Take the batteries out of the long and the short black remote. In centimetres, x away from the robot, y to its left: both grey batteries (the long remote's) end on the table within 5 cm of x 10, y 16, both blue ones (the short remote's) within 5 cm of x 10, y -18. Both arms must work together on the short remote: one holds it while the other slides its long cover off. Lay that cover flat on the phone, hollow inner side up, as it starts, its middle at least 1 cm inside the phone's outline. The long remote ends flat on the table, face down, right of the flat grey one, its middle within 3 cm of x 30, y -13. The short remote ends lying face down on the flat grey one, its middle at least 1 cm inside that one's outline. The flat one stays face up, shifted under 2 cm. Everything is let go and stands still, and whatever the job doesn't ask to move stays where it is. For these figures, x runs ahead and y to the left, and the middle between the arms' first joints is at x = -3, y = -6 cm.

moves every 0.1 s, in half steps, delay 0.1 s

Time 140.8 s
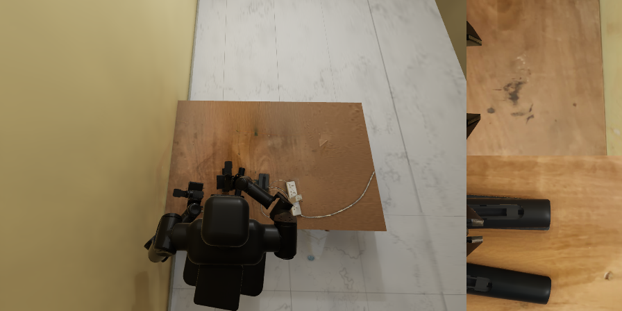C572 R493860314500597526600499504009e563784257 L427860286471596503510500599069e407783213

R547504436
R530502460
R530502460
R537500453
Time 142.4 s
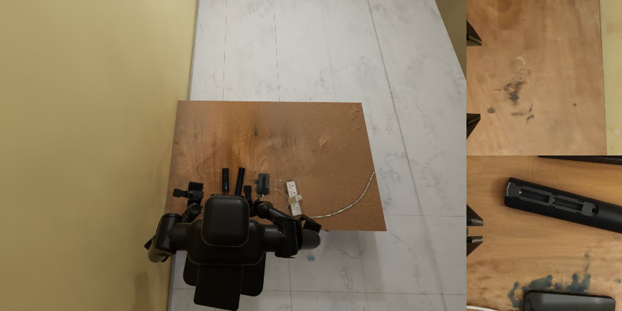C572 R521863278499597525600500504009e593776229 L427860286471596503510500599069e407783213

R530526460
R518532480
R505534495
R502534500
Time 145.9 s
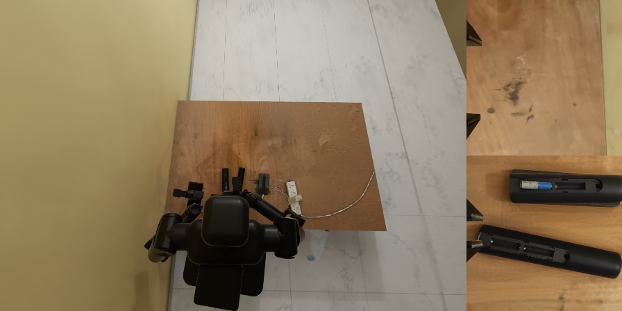C572 R499860291499598520600500503019e572786240 L427860286471596503510500599069e407783213

R459500531
R469500524498498498500
R470502522
R469500524498500500500
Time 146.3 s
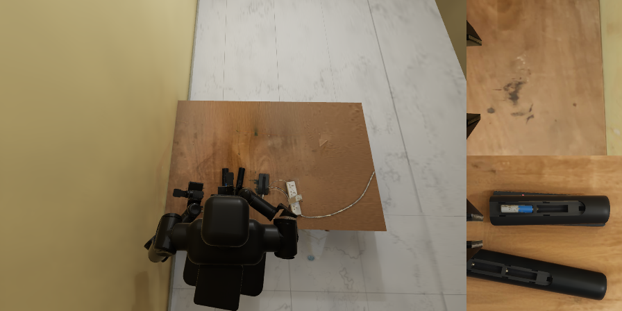C572 R492860297500598519600499504019e564787246 L427860286471596503510500599069e407783213

R476500517
R481500512
R485500510
R487500510e497494525
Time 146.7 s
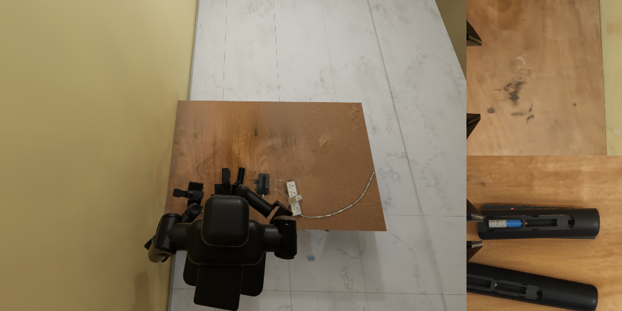C572 R488860300500598518600500503019e560787250 L427860286471596503510500599069e407783213

R489500509e499492528
R491500511498498500500
R493502509
R493500505
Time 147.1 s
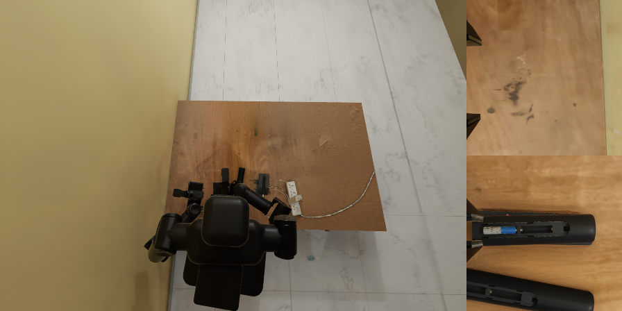C572 R486860302500599517600500503019e559786253 L427860286471596503510500599069e407783213

R494498501
Re503496510
Re503496510
hold
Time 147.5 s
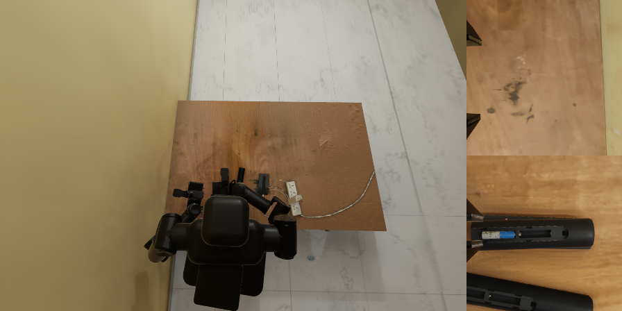C572 R485860302499599517600500504019e558786254 L427860286471596503510500599069e407783213

hold
hold
R504520504
R505534505
R507538505
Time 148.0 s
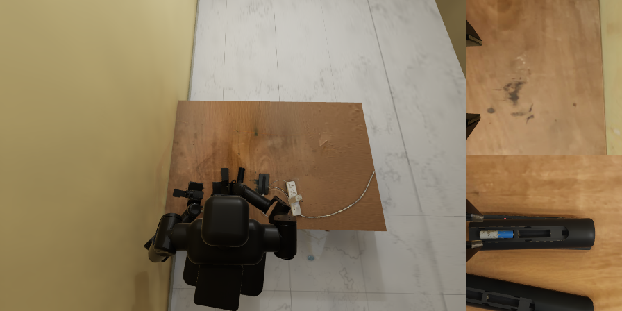C572 R486863303499599517600500504019e558786255 L427860286471596503510500599069e407783213

R500528504
R498522504
R498518504e498494518
R498516504e500494518
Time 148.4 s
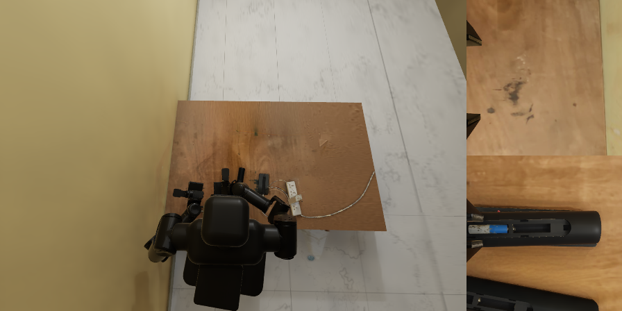C572 R486868303499599516600501503019e557785256 L427860286471596503510500599069e407783213

R500514504
R504514504
R500512502
R498508502500500500492
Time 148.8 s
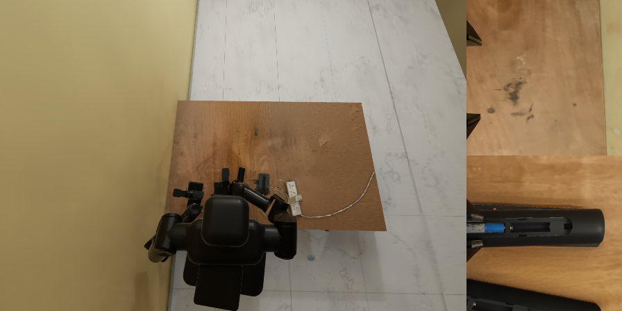C572 R486871304499599516600500504019e557785258 L427860286471596503510500599069e407783213

R496504502500500500492
R500504500500500498483
R500504498500500498486e504494516
R500504498500500500492e506494513
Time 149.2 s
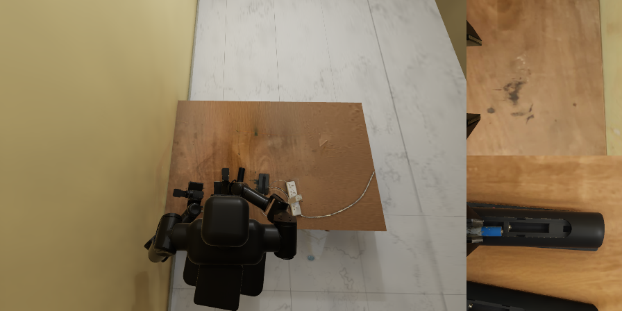C572 R485871305499599516600500503009e556785259 L427860286471596503510500599069e407783213

R502504498502498500492
R504504500500500500492
R504504498
R504504498
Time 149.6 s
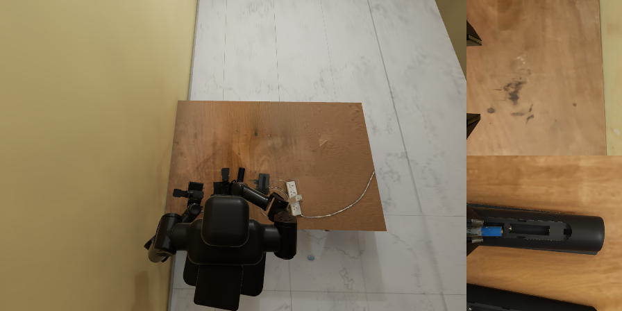C572 R485871305499599517600501504009e557784260 L427860286471596503510500599069e407783213

R504504500
R504504500
R504504498
R504490498
R504476500
R505448493
R505426489
R521450469504500502492
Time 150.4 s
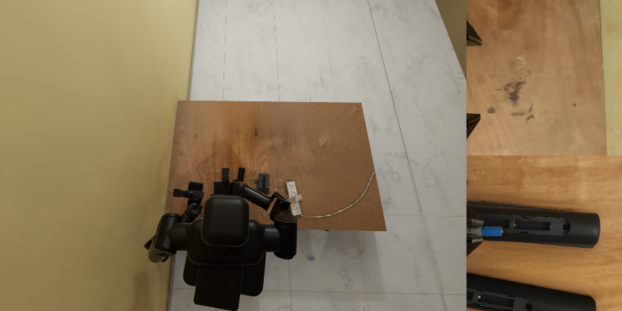C572 R487862303500599516600499503009e561784258 L427860286471596503510500599069e407783213

R535482452506500501492
R543502439504498500492
R541504435
R541504435504500502492
